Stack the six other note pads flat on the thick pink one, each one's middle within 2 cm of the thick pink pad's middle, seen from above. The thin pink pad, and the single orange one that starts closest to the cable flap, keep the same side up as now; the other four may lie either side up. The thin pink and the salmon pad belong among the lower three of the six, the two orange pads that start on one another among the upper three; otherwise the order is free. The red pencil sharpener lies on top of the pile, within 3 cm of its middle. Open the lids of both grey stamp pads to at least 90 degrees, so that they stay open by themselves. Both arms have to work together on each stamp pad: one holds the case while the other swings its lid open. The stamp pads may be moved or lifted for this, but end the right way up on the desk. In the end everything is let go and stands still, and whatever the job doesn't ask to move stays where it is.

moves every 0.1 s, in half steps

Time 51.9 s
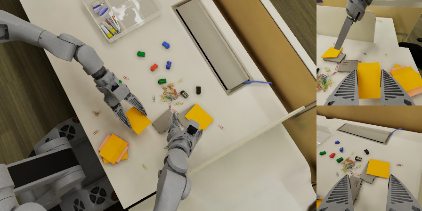C575 R531810314522579557583515447118e475733195 L478813314549565442424499435071e360740394

R566520522506536501500 L465490459501538498490
R559532525504532500500 L465490456501538498490
R539536521502518501500e497540535 L467490452499538497490
R516536517502508501500e495534527 L464490449499538497490
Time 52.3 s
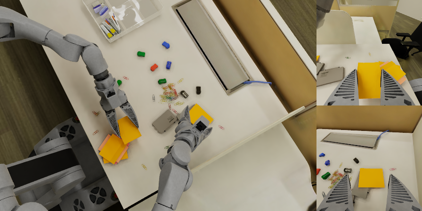C575 R541814319533577555573516433118e476738201 L469813304531565430409499459071e366738394

R503532504 L464490449500540496490
R499518497 L463488446500540496490
R503508495 L463490446499540497490
R504508493 L463492446499540497490
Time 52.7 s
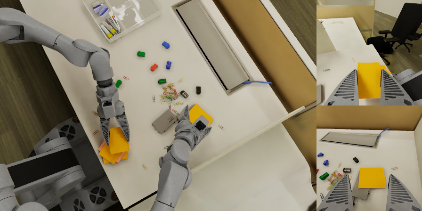C575 R541816320533577555572517433118e475740202 L459813293510564424401499486071e375740393

R504506493 L469512452499536497490
R501506494 L474530456499532497490
R500506496 L486538472501520498490
R502504496 L497536485499510497490e531494494
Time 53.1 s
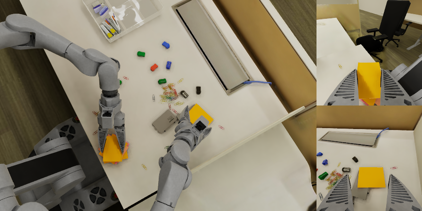C575 R541817319533577554572516433118e475740202 L453819286496564424400500505071e384743389

L500528496e522486501
L509516505
L508508507
L504508502
